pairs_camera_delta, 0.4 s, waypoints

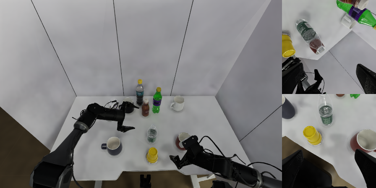R 188 279 653, -40 16 90, 84 -33 43, 99. L -35 123 711, 81 21 55, 20 -98 7, 99. Camera 845, 1 -70 -71

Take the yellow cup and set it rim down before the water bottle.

done
